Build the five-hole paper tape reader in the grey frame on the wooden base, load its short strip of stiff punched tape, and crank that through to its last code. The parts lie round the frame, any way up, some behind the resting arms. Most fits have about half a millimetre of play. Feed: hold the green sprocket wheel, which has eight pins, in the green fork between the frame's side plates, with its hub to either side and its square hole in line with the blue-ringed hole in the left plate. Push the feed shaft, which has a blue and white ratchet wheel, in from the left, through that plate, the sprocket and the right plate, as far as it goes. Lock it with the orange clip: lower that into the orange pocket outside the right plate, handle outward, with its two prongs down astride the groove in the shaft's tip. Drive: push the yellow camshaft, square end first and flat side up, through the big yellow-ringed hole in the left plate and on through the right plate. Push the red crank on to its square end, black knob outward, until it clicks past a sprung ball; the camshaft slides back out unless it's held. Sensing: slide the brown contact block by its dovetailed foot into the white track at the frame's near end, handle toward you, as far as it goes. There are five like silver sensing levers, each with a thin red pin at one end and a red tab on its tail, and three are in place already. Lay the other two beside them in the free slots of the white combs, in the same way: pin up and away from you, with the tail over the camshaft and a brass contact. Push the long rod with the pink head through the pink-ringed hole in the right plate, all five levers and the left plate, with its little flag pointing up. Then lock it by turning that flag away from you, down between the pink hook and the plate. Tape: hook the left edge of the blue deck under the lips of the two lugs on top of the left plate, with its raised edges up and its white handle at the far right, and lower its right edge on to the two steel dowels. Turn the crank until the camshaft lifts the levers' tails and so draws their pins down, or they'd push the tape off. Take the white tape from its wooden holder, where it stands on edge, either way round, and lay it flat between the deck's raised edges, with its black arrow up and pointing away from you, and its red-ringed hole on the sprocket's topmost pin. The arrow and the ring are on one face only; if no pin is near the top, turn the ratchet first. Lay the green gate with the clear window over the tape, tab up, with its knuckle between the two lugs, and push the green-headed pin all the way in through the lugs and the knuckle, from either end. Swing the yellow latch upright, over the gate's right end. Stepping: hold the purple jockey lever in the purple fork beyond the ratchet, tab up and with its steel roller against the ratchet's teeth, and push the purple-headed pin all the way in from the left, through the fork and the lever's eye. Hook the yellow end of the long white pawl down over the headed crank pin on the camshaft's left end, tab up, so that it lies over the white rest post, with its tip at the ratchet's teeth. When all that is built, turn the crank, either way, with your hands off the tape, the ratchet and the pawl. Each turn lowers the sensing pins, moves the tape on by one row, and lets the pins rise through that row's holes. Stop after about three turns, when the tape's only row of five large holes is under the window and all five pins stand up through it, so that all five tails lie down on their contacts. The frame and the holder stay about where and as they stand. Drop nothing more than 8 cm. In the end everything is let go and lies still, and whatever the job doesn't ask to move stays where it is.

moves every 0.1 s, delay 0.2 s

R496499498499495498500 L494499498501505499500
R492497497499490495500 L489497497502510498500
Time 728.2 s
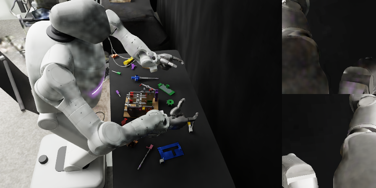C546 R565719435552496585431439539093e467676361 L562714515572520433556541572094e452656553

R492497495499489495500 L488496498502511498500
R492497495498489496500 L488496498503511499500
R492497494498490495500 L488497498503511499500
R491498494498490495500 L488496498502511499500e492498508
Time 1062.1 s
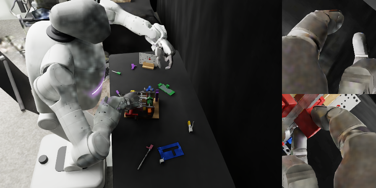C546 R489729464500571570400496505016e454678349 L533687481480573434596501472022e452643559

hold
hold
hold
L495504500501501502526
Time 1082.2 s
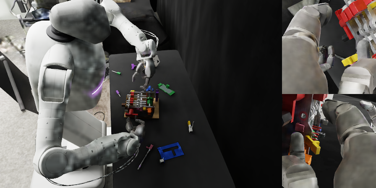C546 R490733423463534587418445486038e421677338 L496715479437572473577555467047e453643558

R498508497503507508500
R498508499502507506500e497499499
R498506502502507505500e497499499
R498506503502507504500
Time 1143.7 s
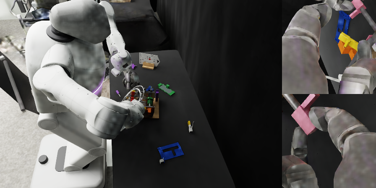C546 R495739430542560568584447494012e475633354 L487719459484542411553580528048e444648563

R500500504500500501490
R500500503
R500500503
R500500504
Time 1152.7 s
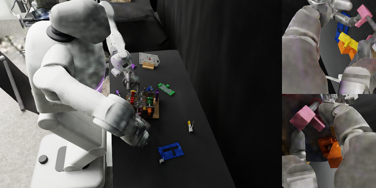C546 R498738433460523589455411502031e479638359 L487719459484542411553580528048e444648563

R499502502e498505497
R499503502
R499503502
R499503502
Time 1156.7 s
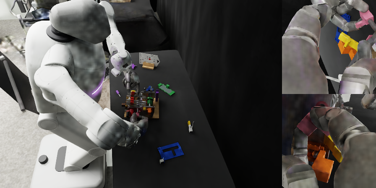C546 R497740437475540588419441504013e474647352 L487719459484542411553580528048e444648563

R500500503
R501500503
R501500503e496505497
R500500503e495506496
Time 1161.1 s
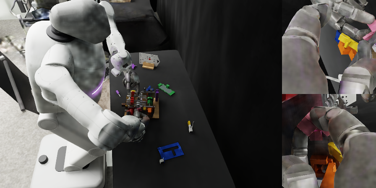C546 R497740444465530589440420504013e474650354 L487719459484542411553580528048e444648563

R500500501
hold
R500500502
R500500502
R500500502
R500500502
R500500500
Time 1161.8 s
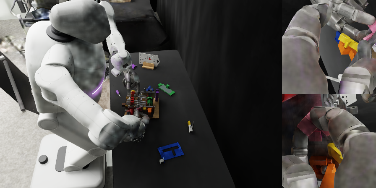C546 R497740445465531589439421504013e475650354 L487719459484542411553580528048e444648563

hold
R500499500
R500498499
hold
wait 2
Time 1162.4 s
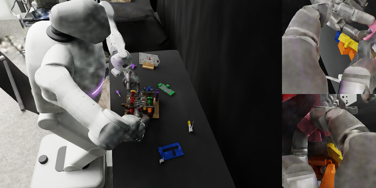C546 R497740445465531589440420504013e475650354 L487719459484542411553580528048e444648563

hold
R500500501
hold
R500500502
hold
R500500501
R500499502
R500499502
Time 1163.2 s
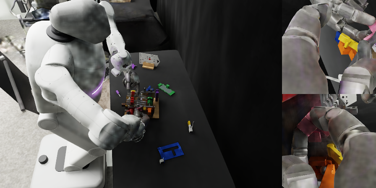C546 R497740445466531589439421504013e475650354 L487719459484542411553580528048e444648563

R500500500
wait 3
R500500501500500507490
R500500501501500514490
R500500500501500515490
R500500500501500515490
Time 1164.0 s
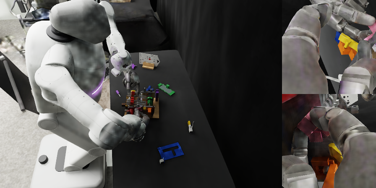C546 R497740445462526589448414504013e475650355 L487719459484542411553580528048e444648563

R500500501501500515490
R500500501501500515490
R500500500501500515490
R499500501501500516490
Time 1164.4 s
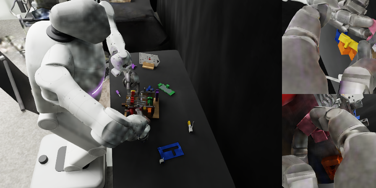C546 R497741445458515589470405502013e477650357 L487719459484542411553580528048e444648563

R499500501501500516490
R500500501501499515490
R500500501501499515490
R499500501501500515490
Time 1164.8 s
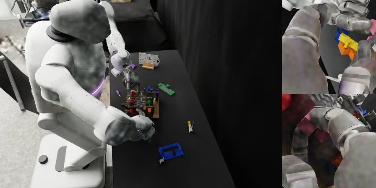C546 R497741445455505589491400501013e478652359 L487719459484542411553580528048e444648563

R499500501500500509490
hold
R500500500
hold
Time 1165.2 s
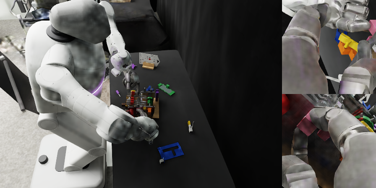C546 R497741445455497589507400500013e479654362 L487719459484542411553580528048e444648563

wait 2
R500500500500500500514
R500500500500500500513
R500500500500500500509
R500500499
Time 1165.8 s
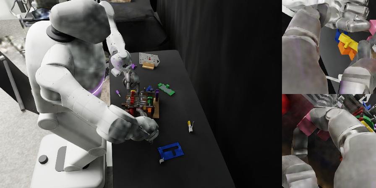C546 R498740445455497589507400500020e479654362 L487719459484542411553580528048e444648563

R499500497
R499500494
R499500493
R499500493
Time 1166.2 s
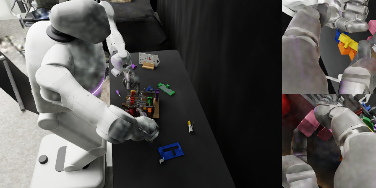C546 R497740444455497589507400500021e479654362 L487719459484542411553580528048e444648563

R499500494
R499500494
R499500495
R500500497
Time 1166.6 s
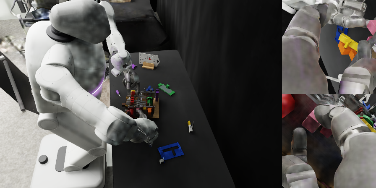C546 R497740442455497589507400500021e478653360 L487719459484542411553580528048e444648563

R500500497
R499500496
R499501496
R499501496
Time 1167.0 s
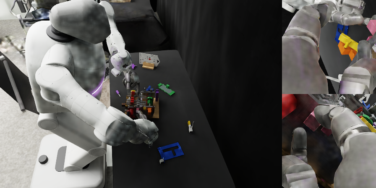C546 R496740440455497589507400500021e478653359 L487719459484542411553580528048e444648563

R499500496
R500500496
R500500496
R499500495
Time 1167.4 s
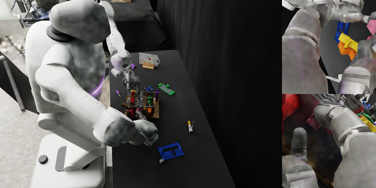C546 R496740439455497589507400500021e477653358 L487719459484542411553580528048e444648563

R499500495
R499500496
R499500496
R500501497
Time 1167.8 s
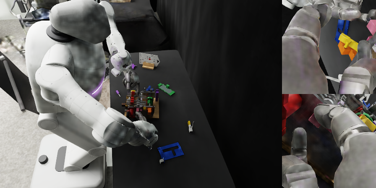C546 R496740437455497589507400500021e477652357 L487719459484542411553580528048e444648563

hold
hold
hold
hold
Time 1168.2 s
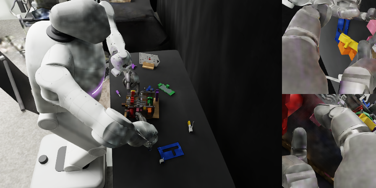C546 R496740437455497589507400500021e476652357 L487719459484542411553580528048e444648563

R503499495501498498517
R505497490503496495517
R506496489503496495508
R507496488503496495500
R506497490503496495500
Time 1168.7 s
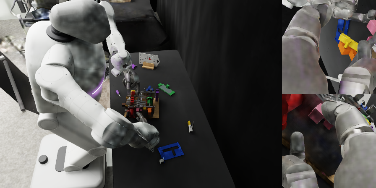C546 R497739433450497587502400497036e476652357 L487719459484542411553580528048e444648563

R506498491502497495500
R506499489502498494500
R506499488502498494500
R506499488502497494500
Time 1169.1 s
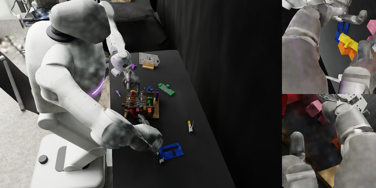C546 R500738428446498584493400493036e476652356 L487719459484542411553580528048e444648563

R507499488502497494500
R507500488502498494500
R506500488501499493500
R506500488501499493500
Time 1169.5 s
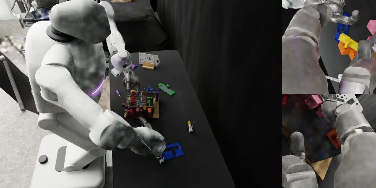C546 R503738423442501582484402489036e475653355 L487719459484542411553580528048e444648563

R507499488501499493500
R506500489501499494500
R507500489500500493500
R506501488500501492500
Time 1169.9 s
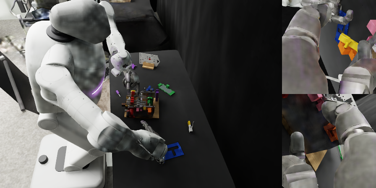C546 R506738418441506581474404488036e473652353 L487719459484542411553580528048e444648563

R507500488500501492500
R507501488499500493500
R506500490499500494500
R506500490499501493500
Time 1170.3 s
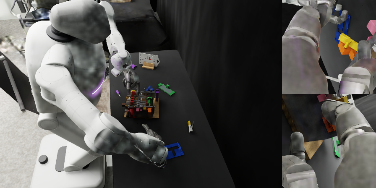C546 R508738413442513581463408489037e471652350 L487719459484542411553580528048e444648563

R506501488499501492500
R506502488498501492500
R507502488498501492500
R505500491499501495500
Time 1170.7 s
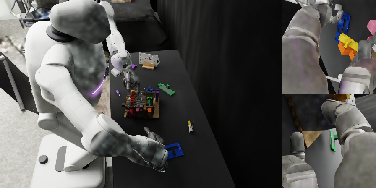C546 R511739408445521581453412491037e469651348 L487719459484542411553580528048e444648563

R505501491498501495500
R506502489496502492500
R507502488496502492500
R507502488497501492500
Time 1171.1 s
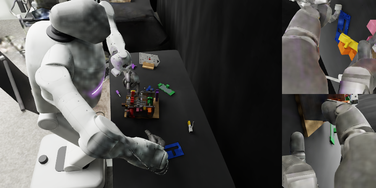C546 R513739404448528581446416494037e468650347 L487719459484542411553580528048e444648563

R504501493498501495500
R503501493497502496500
R506502489495502493500
R507503488495502492500
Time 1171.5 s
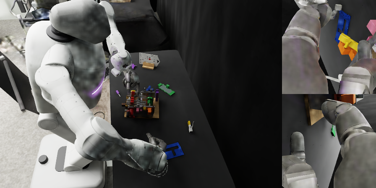C546 R515740400454538580437423500037e465649344 L487719459484542411553580528048e444648563

R506503489496502493500
R506503489495502493500
R506503489494502493500
R506503488494502493500
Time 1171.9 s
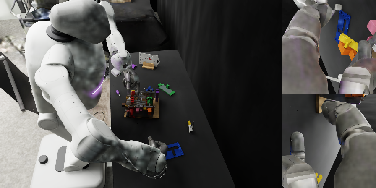C546 R518741395461549578428431507037e462648342 L487719459484542411553580528048e444648563

R505502490495501494500
R505503490494502494500
R507504488493502493500
R507504488493502493500
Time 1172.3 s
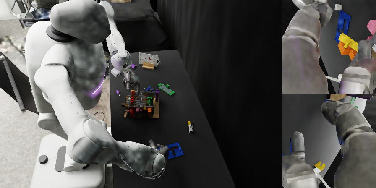C546 R520743390468559574422439515037e460647340 L487719459484542411553580528048e444648563

R505503492495502495500
R504503491494501495500
R505504489492501494500
R506503490493502494500
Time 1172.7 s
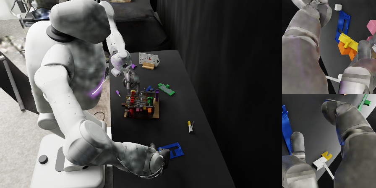C546 R522745386476569568417449522037e458646338 L487719459484542411553580528048e444648563

R505503492494502495500e493502496
R504503492495501496500
R503504492495501496500
R504503493495501496500
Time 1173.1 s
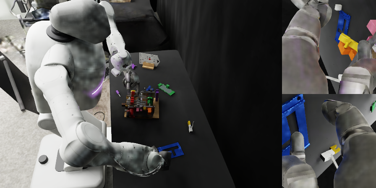C546 R524746382483577562414458528037e456646337 L487719459484542411553580528048e444648563

R503502494495501497500
R503502495495501497500
R503502495496501497500
R502502496
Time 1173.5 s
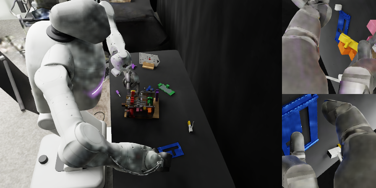C546 R526747379487582556412465532037e455646337 L487719459484542411553580528048e444648563

R502502497498500498500
R502502497497500498500
R501502497497501499500
R502501497498501498500
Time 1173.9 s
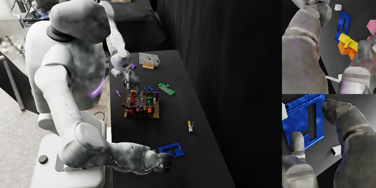C546 R526748378490584553411468534037e455646336 L487719459484542411553580528048e444648563

R502501497498500498500
R501502497497500499500
R502502497497501499500
R502501497
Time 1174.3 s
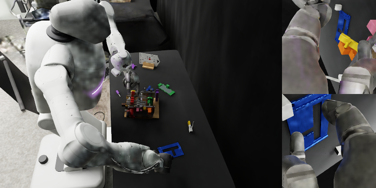C546 R527749377492587549411471536037e455646336 L487719459484542411553580528048e444648563

R501501497498500498500
R502502497497500498500
R502502497
R502501498498501499500
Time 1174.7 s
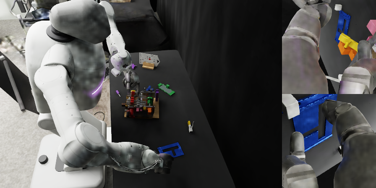C546 R528749375494588547411475537037e455646337 L487719459484542411553580528048e444648563

R501501498498501498500
hold
hold
hold
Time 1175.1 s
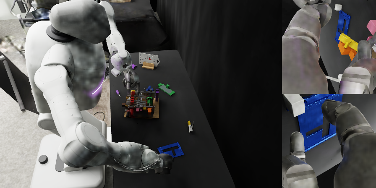C546 R528750375496589545410477538037e455646337 L487719459484542411553580528048e444648563

hold
R500503500501506495500
R500505501502511490500
R498505501502513491500
R499504500503514492500
R499504500503515492500
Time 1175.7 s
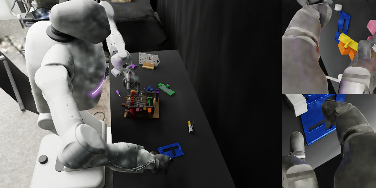C546 R528751375513588546415486550037e454648336 L487719459484542411553580528048e444648563

R499505501503516493500
R499504501503515494500
R499504501503515495500
R499504501504516495500
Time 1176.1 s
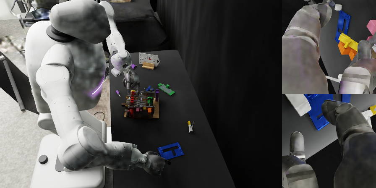C546 R528753375533583544428493568037e454652337 L487719459484542411553580528048e444648563

R499504502503516495500
R500505502502512497500
R498507501502508499500
R498507499501506499500
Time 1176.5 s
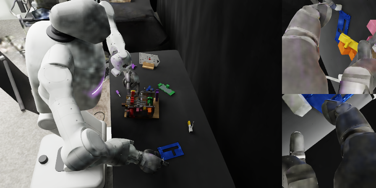C546 R529754376549578539444494582037e453658338 L487719459484542411553580528048e444648563

R498507499501506500500
R499505500501505500500
R500504501
R500504501
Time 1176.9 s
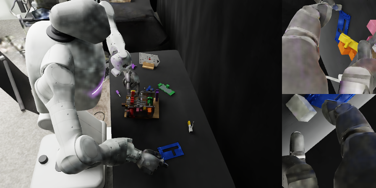C546 R529756376553577536451493587037e448665338 L487719459484542411553580528048e444648563

R501503502500501500500
R501503502
R501504501
R502503501501501500500
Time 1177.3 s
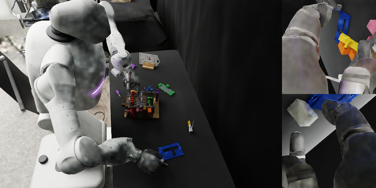C546 R529758376553577535452493588037e448667339 L487719459484542411553580528048e444648563

R501503502
R501504502
R502503501
hold
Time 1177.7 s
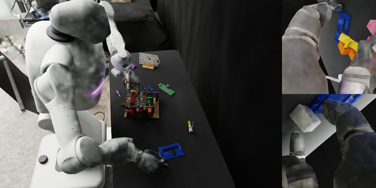C546 R529759376554577535453493588037e448669340 L487719459484542411553580528049e444648563

hold
hold
hold
R500500501500500499485
R500500500500500499485
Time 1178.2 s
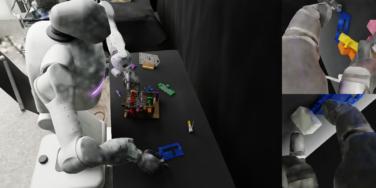C546 R530759376554577535453493588037e448669340 L487719459484542411553580528049e444648563

R499501500500500500494
hold
hold
hold
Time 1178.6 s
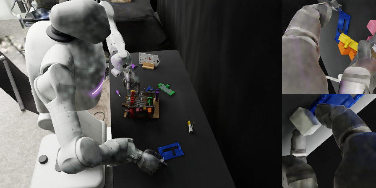C546 R530759377554576535453493588024e447670340 L487719459484542411553580528049e444648563

R500501500
hold
R500501500
R500501501
hold
R500501500500501500500
hold
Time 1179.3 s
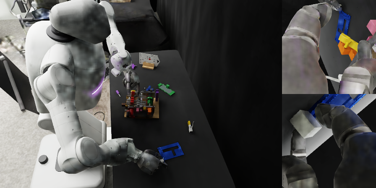C546 R530760377554576535453493588024e447670340 L487719459484542411553580528049e444648563

hold
hold
hold
R500500500500500500477
